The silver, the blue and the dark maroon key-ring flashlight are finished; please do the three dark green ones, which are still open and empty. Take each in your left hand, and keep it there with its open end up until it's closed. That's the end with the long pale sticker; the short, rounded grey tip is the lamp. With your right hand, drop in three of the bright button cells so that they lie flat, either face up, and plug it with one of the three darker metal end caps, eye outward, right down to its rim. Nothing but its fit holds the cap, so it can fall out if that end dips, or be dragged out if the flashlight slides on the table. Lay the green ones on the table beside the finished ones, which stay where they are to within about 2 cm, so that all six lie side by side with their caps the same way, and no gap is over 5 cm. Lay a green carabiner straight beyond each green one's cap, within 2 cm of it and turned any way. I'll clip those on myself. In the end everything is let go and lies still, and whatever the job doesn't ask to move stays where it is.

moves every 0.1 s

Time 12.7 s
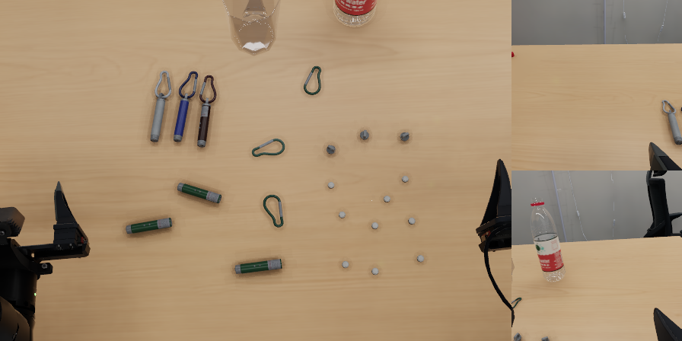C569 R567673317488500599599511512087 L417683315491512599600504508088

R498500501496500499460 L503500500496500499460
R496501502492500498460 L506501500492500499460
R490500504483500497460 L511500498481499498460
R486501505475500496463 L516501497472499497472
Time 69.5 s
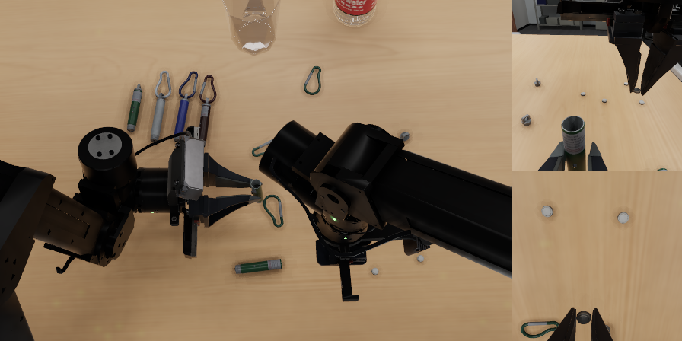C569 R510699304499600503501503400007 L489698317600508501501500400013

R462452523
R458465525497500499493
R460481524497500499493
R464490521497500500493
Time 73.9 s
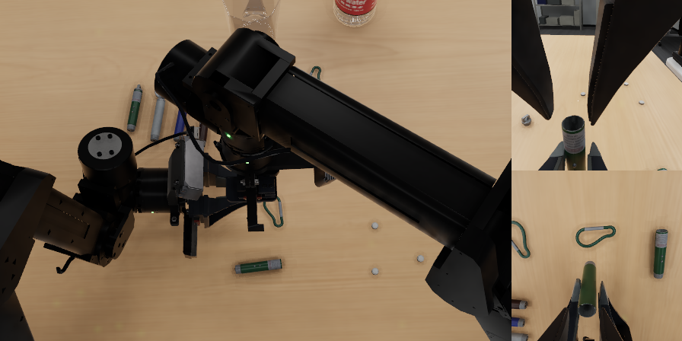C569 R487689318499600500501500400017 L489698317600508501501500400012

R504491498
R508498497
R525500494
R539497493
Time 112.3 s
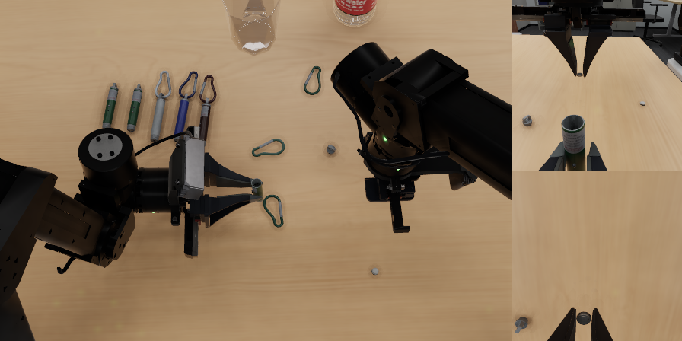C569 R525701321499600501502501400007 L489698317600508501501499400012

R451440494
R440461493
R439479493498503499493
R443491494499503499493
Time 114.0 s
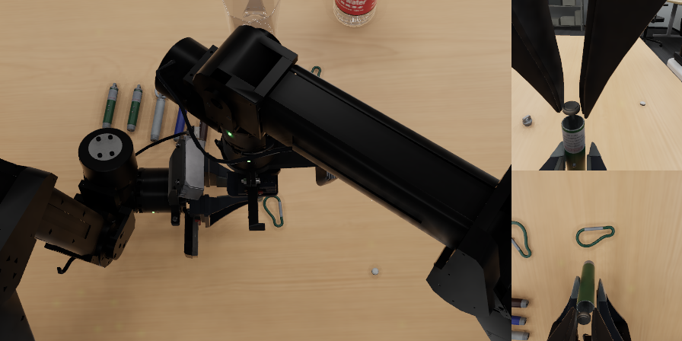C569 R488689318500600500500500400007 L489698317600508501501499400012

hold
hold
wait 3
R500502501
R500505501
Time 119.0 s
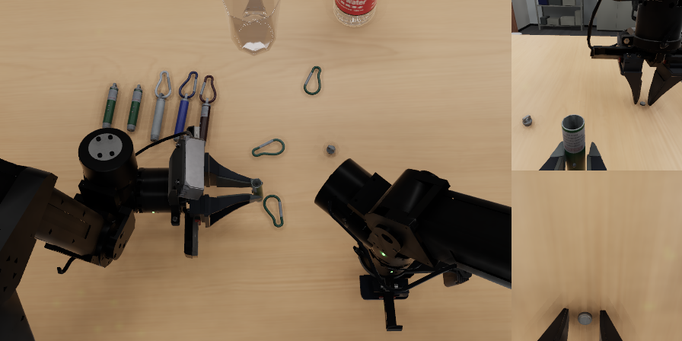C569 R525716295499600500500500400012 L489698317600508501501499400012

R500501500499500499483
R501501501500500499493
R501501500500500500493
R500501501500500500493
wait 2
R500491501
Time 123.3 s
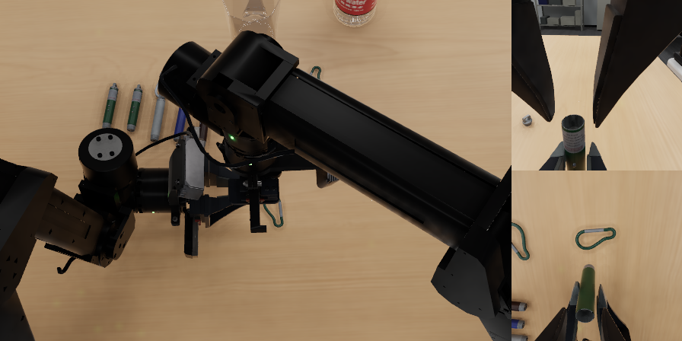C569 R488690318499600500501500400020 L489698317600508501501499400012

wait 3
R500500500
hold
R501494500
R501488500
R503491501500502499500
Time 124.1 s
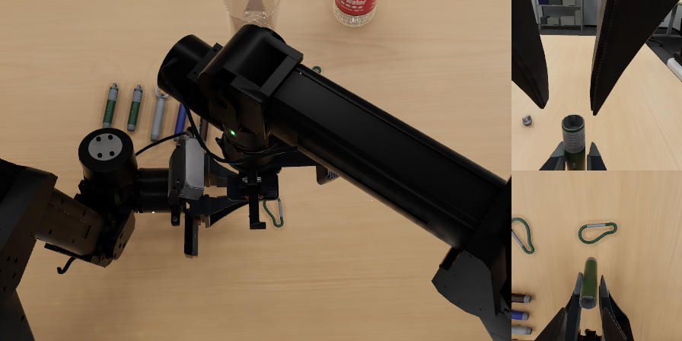C569 R488687318498600501500501400020 L489698317600508501501499400012

R506498502499503499500
R519502512499512499500
R530502522499520499500
R541506532500529499500
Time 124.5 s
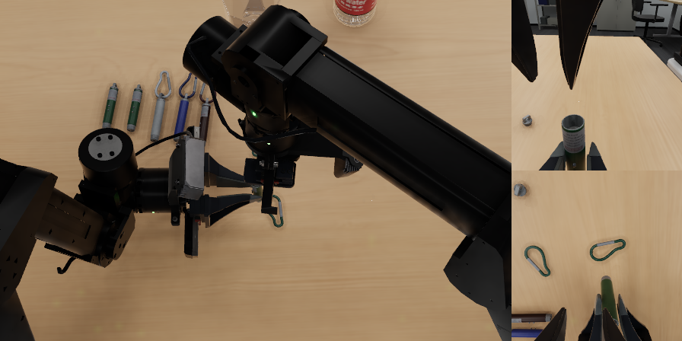C569 R496688324499600500483499402020 L489698317600508501501499400012

R548513537500534500500
R543530534500531500500
R534542530500527500500
R518546519501517500500
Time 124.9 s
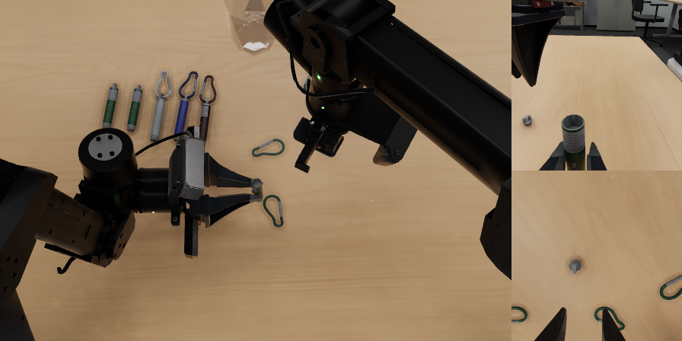C569 R512699336500600499447499415020 L489698317600508501501499400012

R507543511501509500500
R499535505501503500500
R499528504
R499518503
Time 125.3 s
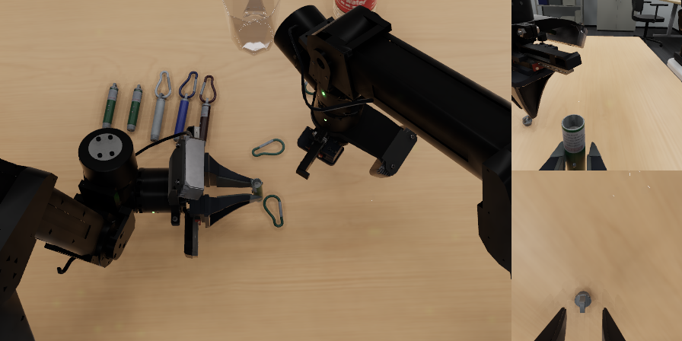C569 R513711338500600500443500418020 L489698317600508501501499400012

R500513502
R500508501
R501505500
R501504499
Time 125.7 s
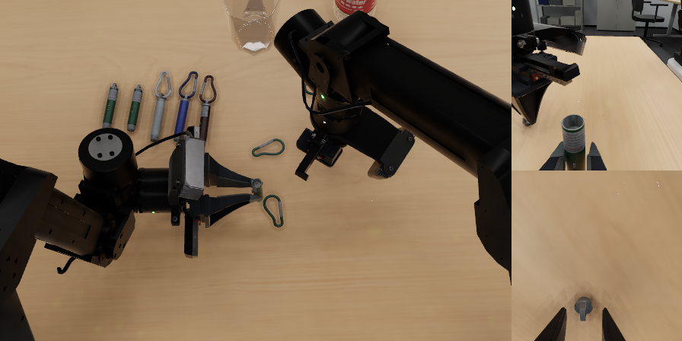C569 R513713338499600501443500418020 L489698317600508501501499400012

R501504499
R501504500
R501503500
R501503500
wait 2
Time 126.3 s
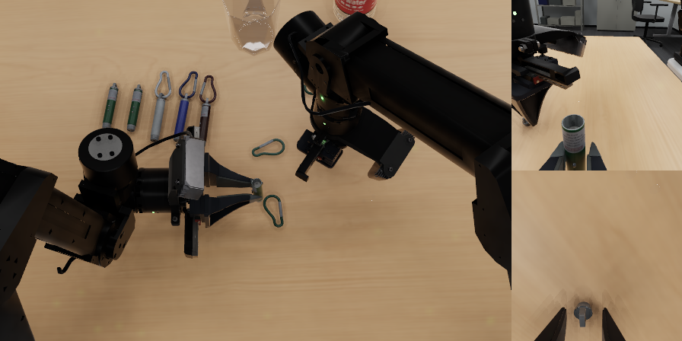C569 R513714338500600500443500418020 L489698317600508501501499400012

hold
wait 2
R500500500500500500479
R500500500500500500479
R500500500500500500493
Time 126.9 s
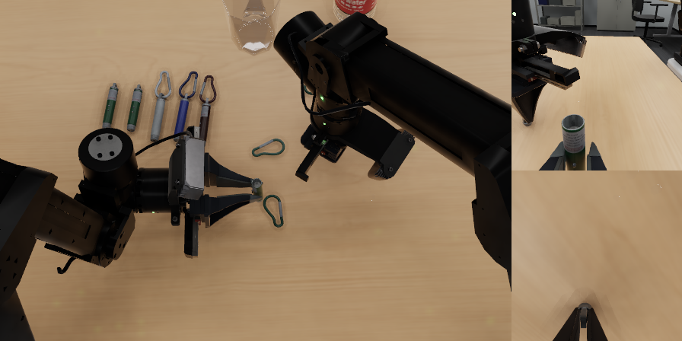C569 R513714338500600500443500418002 L489698317600508501501499400012

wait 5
R500498500
R500497500
R499482500
R499468498
R490451489501493503498
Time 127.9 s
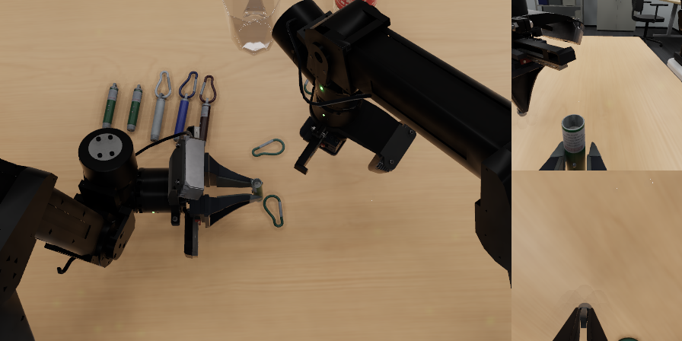C569 R512707338500600501444500417002 L489698317600508501501499400012

R480439480502485504498
R464441469504474508498
R454450459504466510498
R453469459503465511498
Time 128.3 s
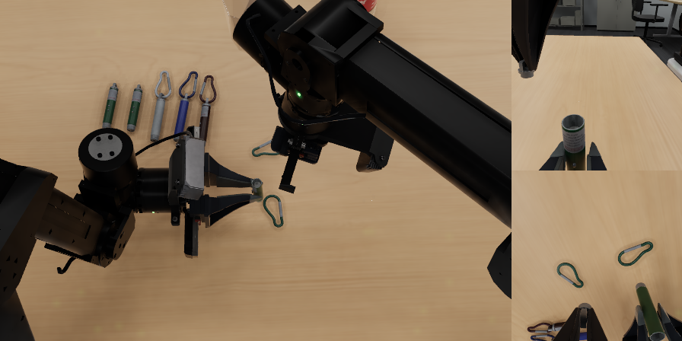C569 R499687327489599503473500404002 L489698317600508501501499400012

R455483463502466511498
R471495478501477507498
R482500487501486505498
R493501496501494503498
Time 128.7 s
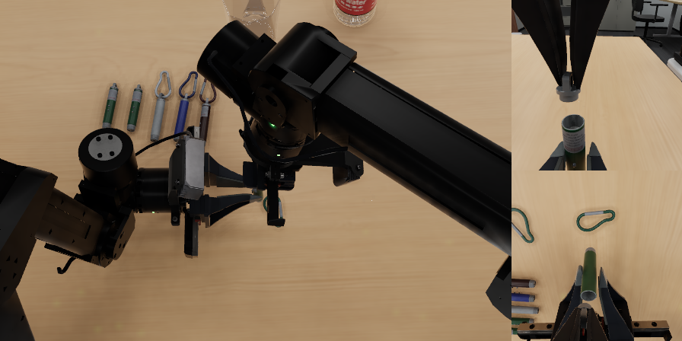C569 R489686318481598500498499400002 L489698317600508501501499400012

R496499498501497502498
R497497499
R498496499
R498496499
R498496499
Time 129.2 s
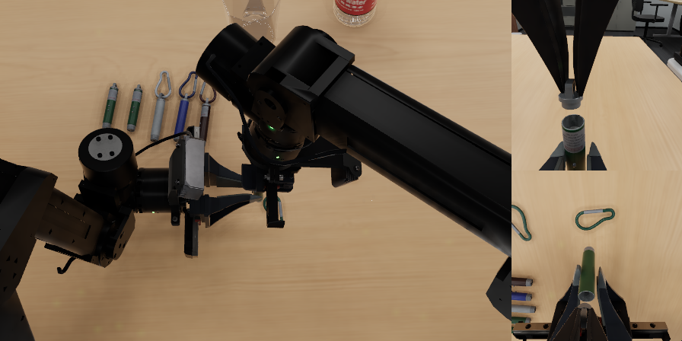C569 R488686318480598500500500400002 L489698317600508501501499400012

R498497499
R499498499
hold
hold
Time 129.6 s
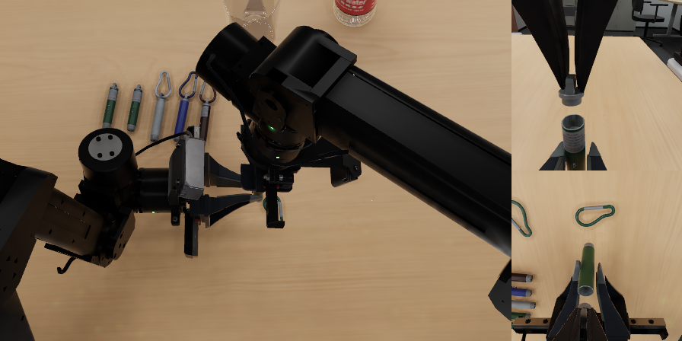C569 R488685318479598500500500400002 L489698317600508501501499400012

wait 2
R500502500
R500505500
R499508501
R499508501
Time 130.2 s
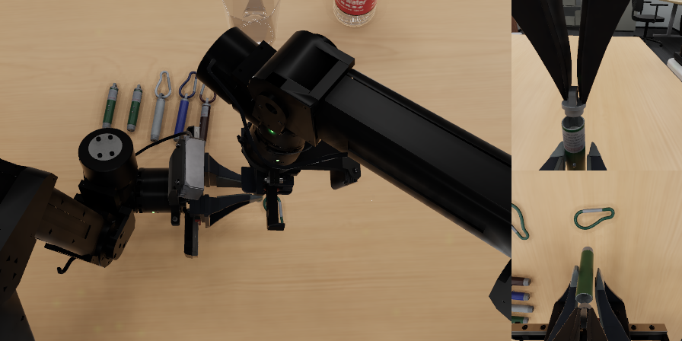C569 R488687318479598500500500400002 L489698317600508501501499400012

R499508501
R500507501
R500503501
R500502501
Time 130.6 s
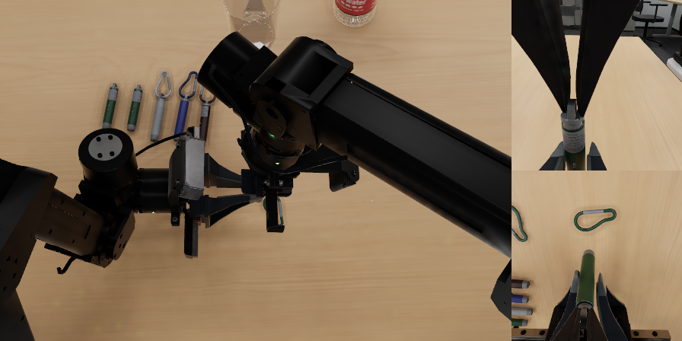C569 R488689318479598500501500400002 L489698317600508501501499400012

R500502501
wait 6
R501501500
R502501500
R503502500
R504502500
R504501500
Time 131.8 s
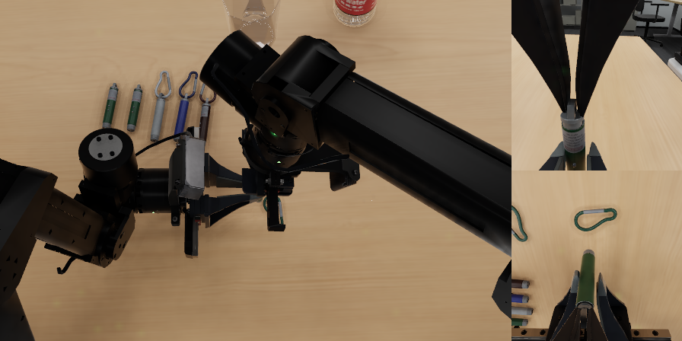C569 R488689318478598500501500400002 L489698317600509502502499400012

R505501500
R505501500
R504501500
R504500500
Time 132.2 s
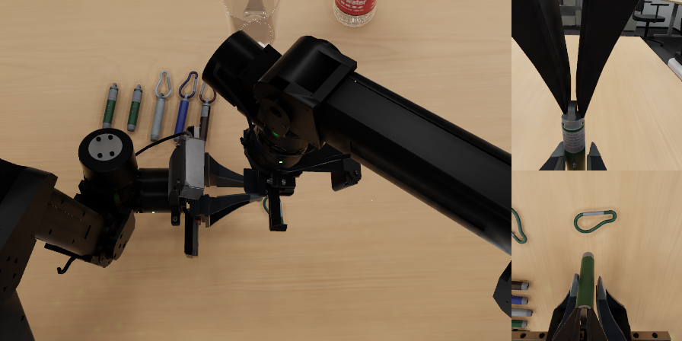C569 R488689318478598499501500400002 L489698317600508502502499400012

R503500500
R502500500
R500501500500500497498
R500501500500500494498
R500501499500500492498
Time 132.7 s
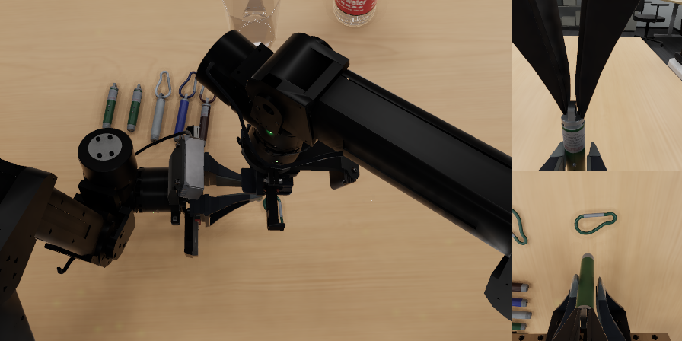C569 R488689318482598499501500400002 L489698317600508502502500400012

R500501499500501494498
R500501499500501495498
R500501500500501497498
hold
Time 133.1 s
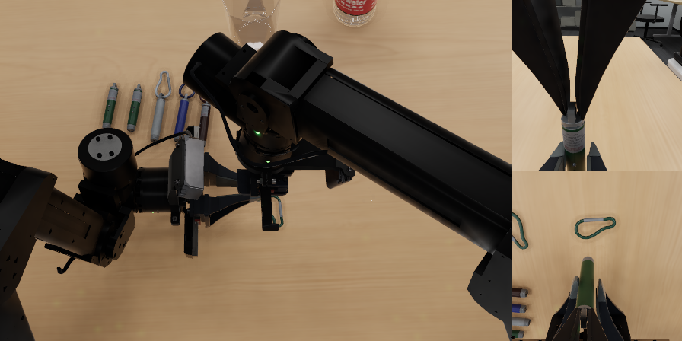C569 R488689318487599499501500400003 L489698317600508501501500400012

hold
hold
R500501500500500499518
R501501500500500499518
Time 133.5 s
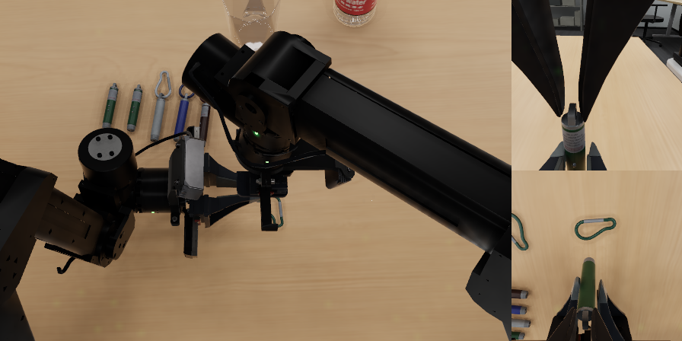C569 R488690318488599500501500400012 L489698317600508501501499400012

R501500499500500500512
hold
hold
R499497500
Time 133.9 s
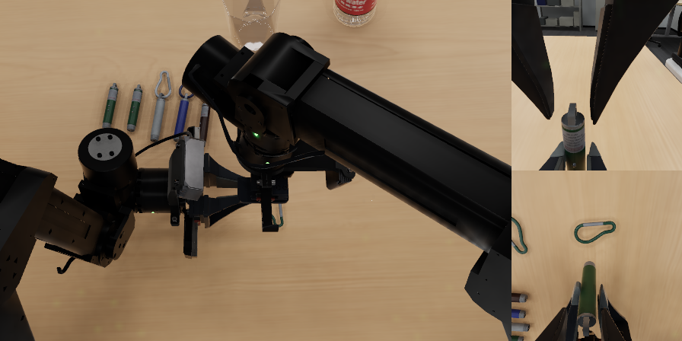C569 R489690318488599499501499400019 L489698317600508501501499400012

R499498500
R499498500
R499498500
R500493500
